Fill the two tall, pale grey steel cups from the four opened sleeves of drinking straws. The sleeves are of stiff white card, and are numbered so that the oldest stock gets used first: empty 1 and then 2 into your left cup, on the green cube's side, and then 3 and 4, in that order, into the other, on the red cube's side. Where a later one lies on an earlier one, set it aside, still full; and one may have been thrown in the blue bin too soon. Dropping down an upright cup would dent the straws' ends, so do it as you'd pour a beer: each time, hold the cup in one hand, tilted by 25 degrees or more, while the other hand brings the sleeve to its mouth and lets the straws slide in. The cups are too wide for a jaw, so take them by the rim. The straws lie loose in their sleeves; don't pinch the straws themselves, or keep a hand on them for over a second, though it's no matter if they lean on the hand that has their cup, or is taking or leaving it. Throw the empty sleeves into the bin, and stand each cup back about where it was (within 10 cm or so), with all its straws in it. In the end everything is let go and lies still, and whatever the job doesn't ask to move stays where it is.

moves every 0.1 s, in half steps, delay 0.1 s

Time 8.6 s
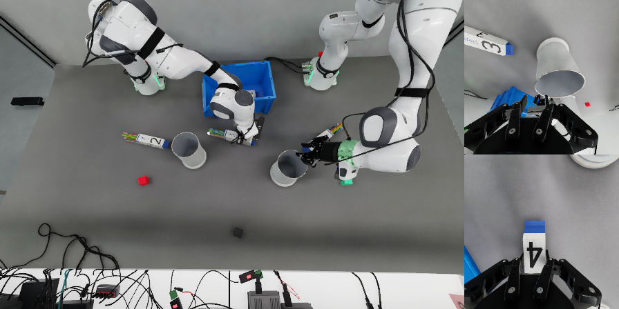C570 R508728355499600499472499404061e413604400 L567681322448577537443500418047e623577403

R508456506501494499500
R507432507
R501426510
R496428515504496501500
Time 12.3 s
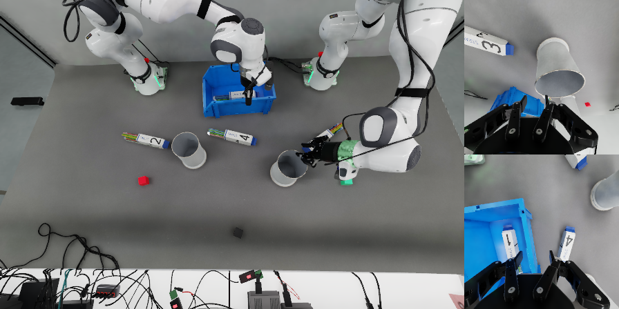C570 R516685395501600501496501400066e404581420 L567681322448577537443500418047e623577403

R498514656499484504500
R496520648499488501500
R498520610497494500500
R499518574497496497500
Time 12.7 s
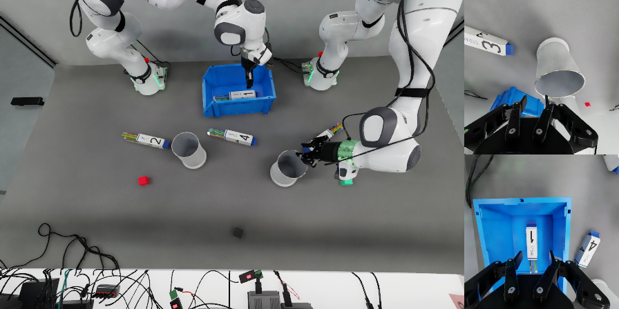C570 R516688420498600501507501400066e404578426 L567681322448577537443500418047e623577403

R502508531
R504500504
R507494493497506497500
R507490490496506499500
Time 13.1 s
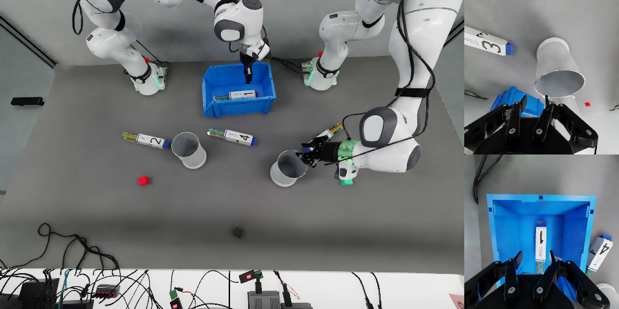C570 R515691425499600501509501400066e404578428 L567681322448577537443500418047e623577403

R507490490496506499500
R507490490496506499500
R507490490
R507492493
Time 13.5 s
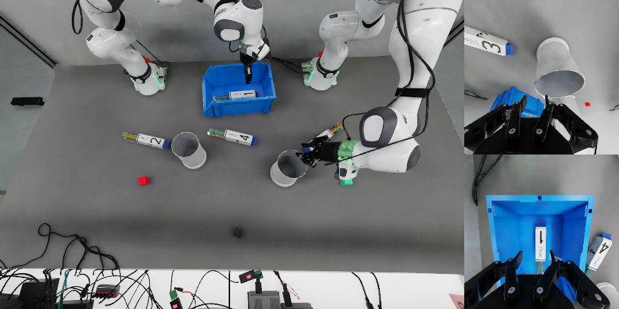C570 R515690424499600501507501400066e404578428 L567681322448577537443500418047e623577403

R507496496
R506500497
R506502500
R504502499
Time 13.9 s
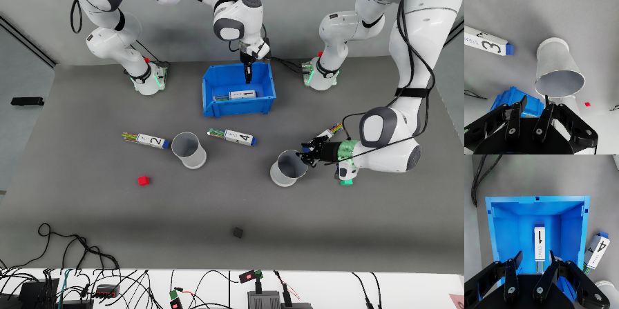C570 R515689424499600500506500400066e404577429 L567681322448577537443500418047e623577403

R504502499
R504502499
R504502499
hold
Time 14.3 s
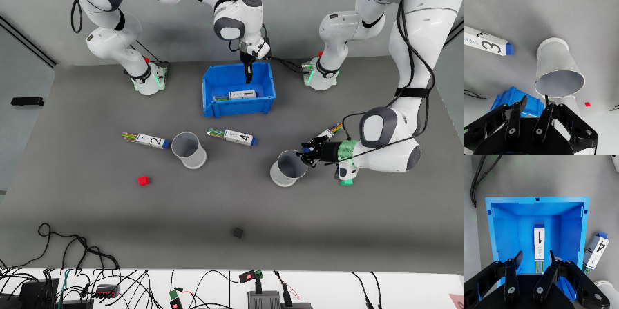C570 R516689424500600499507499400066e404577429 L567681322448577537443500418047e623577403

hold
hold
R501504501
R501504501
R501504501
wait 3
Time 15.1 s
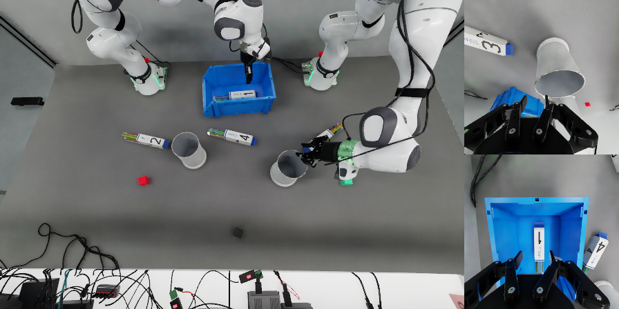C570 R516689424500600499507499400066e404578429 L567681322448577537443500418047e623577403

hold
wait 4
R497508500 L501510501
R499518499 L500518503
R500552497 L497544503
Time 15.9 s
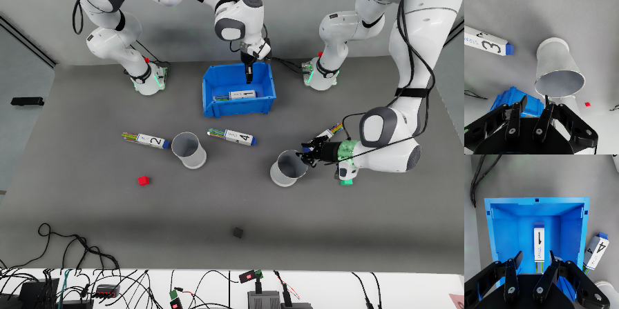C570 R516690423499600499507499400066e405579428 L567681322448577537442500418047e623577403

R499584496 L494570506
R503618497 L496580504
R503640500 L493578504
R500644503 L492556500
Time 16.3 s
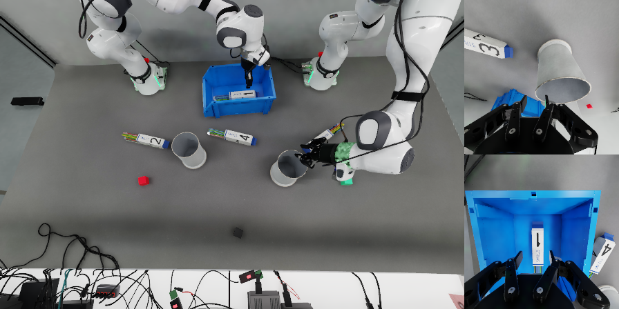C570 R516703422498600499507499400066e410583425 L567689323448576538442501419047e623578401

R500638506 L490534498
R500614503 L490518498
R500594503 L492512497
R501560501 L492510497
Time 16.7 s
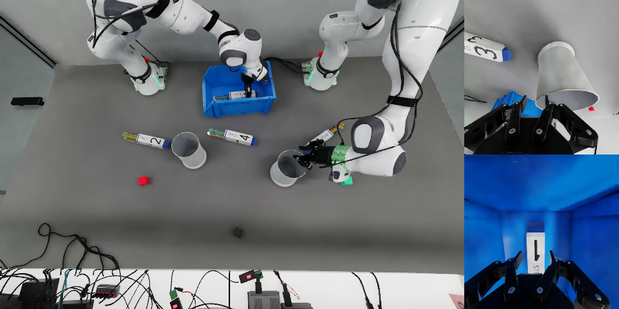C570 R515724423497600500507500400066e417591421 L567692323448576538442501419047e623580399

R504534501 L492510497
R506512500 L492508500497498500460
R507500499 L493506501499498501460
R507494499500502494460 L494502503501498501460
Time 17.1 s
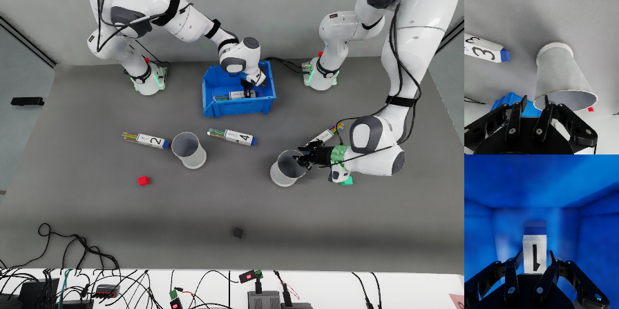C570 R515728423497600500507500400066e419593420 L566693322448577537442501418030e622580399

R507494499500502494460 L497498503501500501470
R503494497501502496460 L497492500501500501485
R499494499500500497460 L499488499501500501491
R496478499500500500460 L496466499497500500491
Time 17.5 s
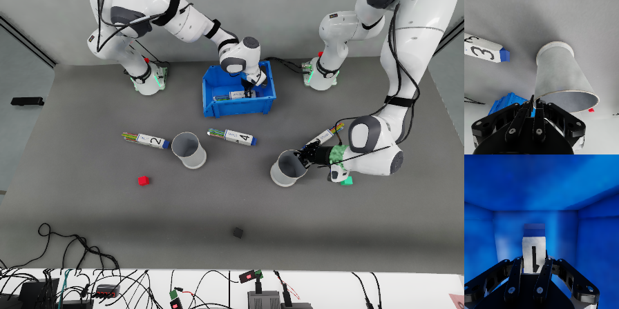C570 R516727423499600500506500400042e419593420 L566693323448577537442501418009e622579400

R494462500500500500460 L493444498494500500491
R494424500500500500460 L479416498479500493491
R491390503 L466392499462502487491
R486358505 L452386502445502481491
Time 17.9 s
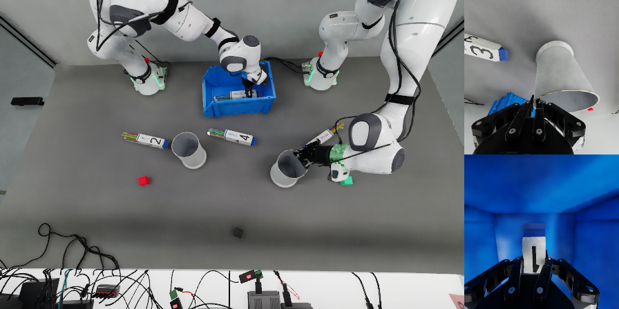C570 R519720422501600498506498400042e416589422 L562686320450581529441493419009e621575406

R480340505 L449390513435504476491
R473332501503492503490 L450406518432506476491
R470334498501486501490 L454422516432508479491
R462340478494464500490 L456444509431512483491
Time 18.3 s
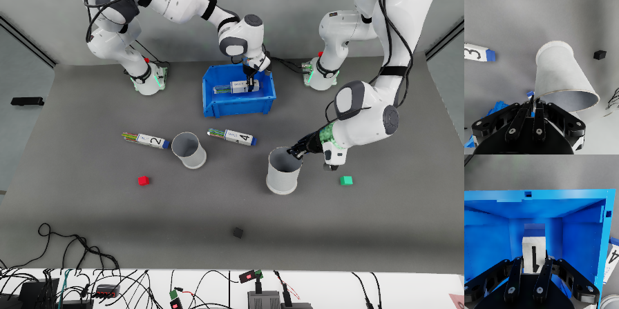C570 R519697421502600496508496400042e408581426 L551674320458591501436471428009e618568421

R454344461489444497490 L455458499431514486491
R446358441482426493490 L448478495431518492491
R439372428479416490490 L441490491431522495491
R436394420478410486490 L438510493436524498491
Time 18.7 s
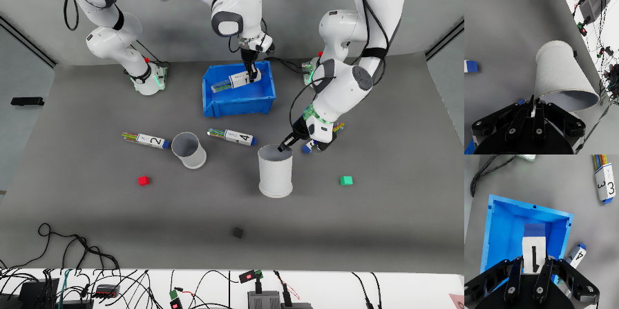C570 R517675411510599488542485411042e396573433 L541673319460588473429452448009e615565429

R440408416479408481490 L434526495443522499491
R458422410481408477490 L449530494460516499491
R472432408482410476490 L461530488476510501491
R477456436488436481490 L475512483487506501491
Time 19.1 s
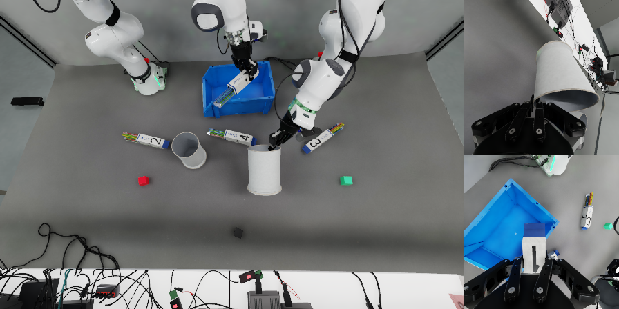C570 R515663399527596488572472437042e387568438 L535679321458582460425444464009e612566428

R500464434489436480490 L485494476491502503491
R502480459495456486490 L486478474493500504491
R519476442496444482490 L485470476494500506491
R516484456497458486490 L485470479496500504491
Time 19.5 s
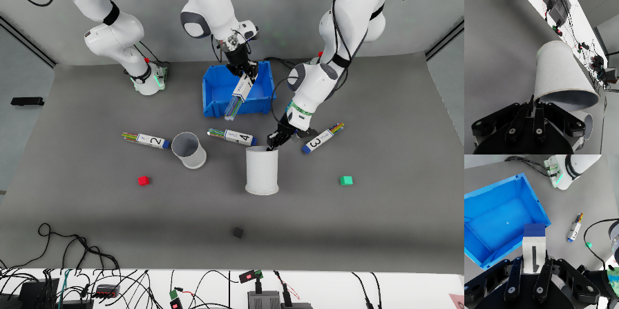C570 R516658389537592492584463460042e385567438 L535682321459581459424444466009e611567425

R532486427500446480490 L485470479496500504491
R548492403505436476490 L486474480
R548502406506442477490 L490482487
R542510414509456480490 L496492493
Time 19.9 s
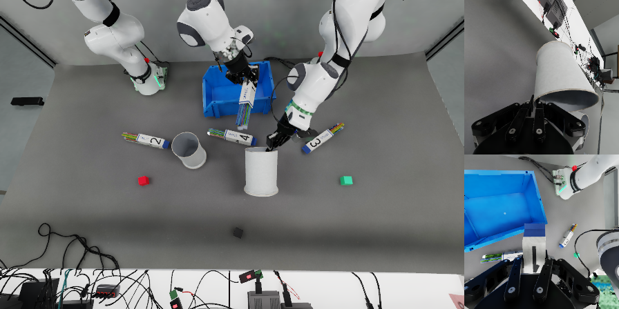C570 R519655377546589500588455485042e386569432 L533679318457580457425442467009e611567425

R533512454510472487490
R526504489510482493490 L501504501
R517494512509488494490 L500506503
R510486519507492496490 L500506503
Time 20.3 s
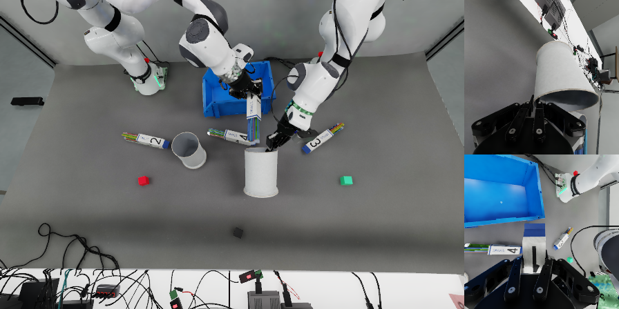C570 R522658370549587506587451492042e388573422 L533678318457580457426442467009e611567425

R505486517506492497490 L500506503
R503488514506494497490 L500504503
R500492508504494499490
R497496503
